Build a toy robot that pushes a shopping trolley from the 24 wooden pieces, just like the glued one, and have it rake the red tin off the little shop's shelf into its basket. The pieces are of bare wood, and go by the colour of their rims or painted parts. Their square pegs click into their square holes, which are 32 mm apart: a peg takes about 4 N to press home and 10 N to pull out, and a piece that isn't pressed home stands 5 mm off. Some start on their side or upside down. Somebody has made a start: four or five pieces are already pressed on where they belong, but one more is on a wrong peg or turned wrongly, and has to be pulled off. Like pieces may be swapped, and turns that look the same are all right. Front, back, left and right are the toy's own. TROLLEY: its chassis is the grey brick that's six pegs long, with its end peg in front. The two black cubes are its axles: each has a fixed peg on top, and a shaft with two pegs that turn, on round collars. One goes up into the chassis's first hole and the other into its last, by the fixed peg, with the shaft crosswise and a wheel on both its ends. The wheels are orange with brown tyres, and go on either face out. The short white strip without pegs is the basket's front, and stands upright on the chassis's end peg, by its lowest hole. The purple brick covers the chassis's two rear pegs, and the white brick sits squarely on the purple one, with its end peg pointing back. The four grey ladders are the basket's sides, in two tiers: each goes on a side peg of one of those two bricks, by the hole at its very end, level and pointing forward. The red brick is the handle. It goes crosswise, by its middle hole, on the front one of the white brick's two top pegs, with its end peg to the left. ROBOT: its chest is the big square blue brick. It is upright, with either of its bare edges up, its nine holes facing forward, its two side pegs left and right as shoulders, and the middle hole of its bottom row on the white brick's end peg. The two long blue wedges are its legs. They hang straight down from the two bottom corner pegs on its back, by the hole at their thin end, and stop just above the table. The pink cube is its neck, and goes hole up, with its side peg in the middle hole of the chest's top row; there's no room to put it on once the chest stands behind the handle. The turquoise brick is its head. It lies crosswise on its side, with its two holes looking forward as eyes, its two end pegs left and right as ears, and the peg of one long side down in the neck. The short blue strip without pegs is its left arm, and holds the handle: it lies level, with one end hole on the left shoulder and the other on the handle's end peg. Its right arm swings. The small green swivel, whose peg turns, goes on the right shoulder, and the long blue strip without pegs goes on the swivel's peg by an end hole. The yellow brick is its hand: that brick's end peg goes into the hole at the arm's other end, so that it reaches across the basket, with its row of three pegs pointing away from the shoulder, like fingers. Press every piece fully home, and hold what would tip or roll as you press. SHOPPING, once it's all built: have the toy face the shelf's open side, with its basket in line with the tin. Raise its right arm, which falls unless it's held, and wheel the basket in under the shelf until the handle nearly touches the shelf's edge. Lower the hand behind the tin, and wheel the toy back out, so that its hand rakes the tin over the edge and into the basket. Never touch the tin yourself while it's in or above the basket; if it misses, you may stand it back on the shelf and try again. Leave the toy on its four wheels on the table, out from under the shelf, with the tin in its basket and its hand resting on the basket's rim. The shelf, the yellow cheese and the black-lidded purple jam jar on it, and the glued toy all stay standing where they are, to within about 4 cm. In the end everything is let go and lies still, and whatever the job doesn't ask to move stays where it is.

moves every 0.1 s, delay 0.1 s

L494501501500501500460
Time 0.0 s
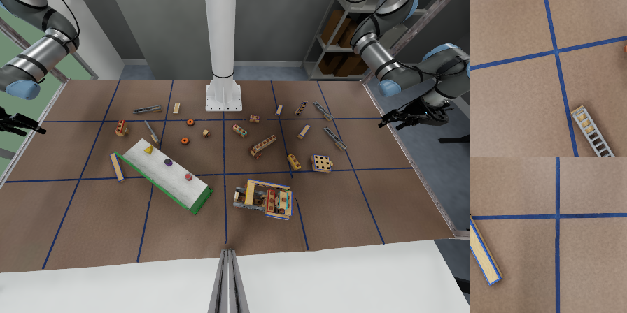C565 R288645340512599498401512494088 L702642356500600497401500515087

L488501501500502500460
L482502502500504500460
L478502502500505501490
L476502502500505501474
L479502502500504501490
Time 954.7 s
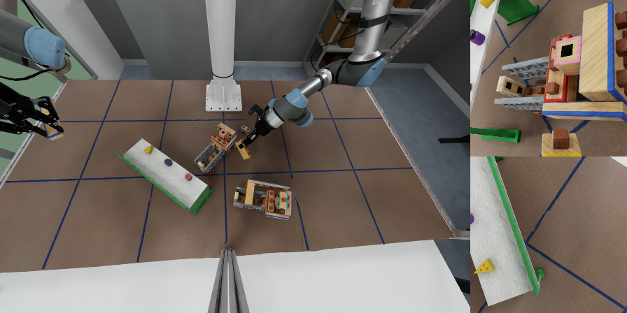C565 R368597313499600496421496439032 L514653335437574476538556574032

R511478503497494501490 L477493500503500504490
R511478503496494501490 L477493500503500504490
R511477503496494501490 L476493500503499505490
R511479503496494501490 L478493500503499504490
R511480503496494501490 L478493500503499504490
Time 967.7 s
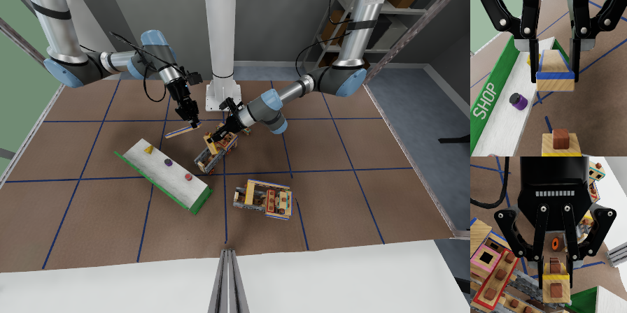C565 R466629345538573442476448418032 L478640334423562484525552582032

R513500499
R511501499500501501490
R510501498
R509501498
R508501498
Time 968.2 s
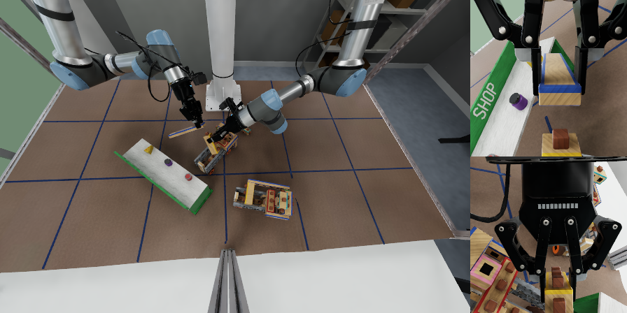C565 R470629345537573442476448418032 L478640335423562484525552582032

R507501499
R506502498
R504503498
R503504497
R503504497
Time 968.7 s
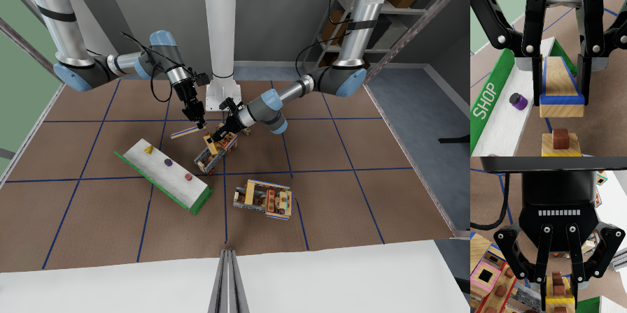C565 R472630344536573442476447419032 L478640335423562484525552582032

R502504497
R502503497
R502503497
R502502497
R501502497
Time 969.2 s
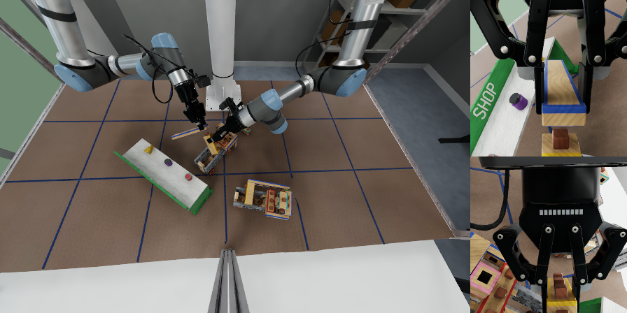C565 R473631344536573442476448418032 L478640335423562484525552582032

R501502497
R501502497
R501502497
R501502497
R501502497
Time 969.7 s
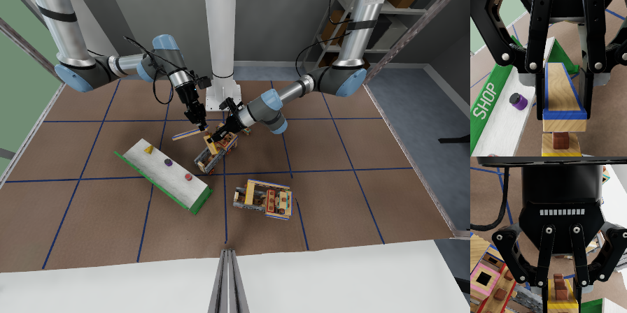C565 R473632343536573442476448418032 L478640335423562484525552582032

R501502497
R500501497
R500501498
R499500498
hold
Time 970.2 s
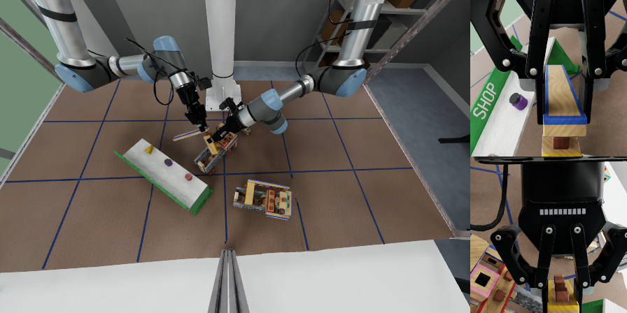C565 R474632342536573442475447419032 L478640335423562484525552582032

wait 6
R501501500
R502502499
R502502499
R502502499
R502501499
R502501499
R502501498
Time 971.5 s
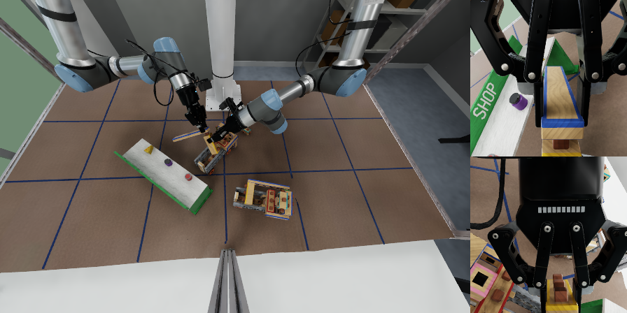C565 R474633342536573442476447419032 L478640335423562484525552582032

R502502498
R502502498
R502502498
R502502498
R501502498
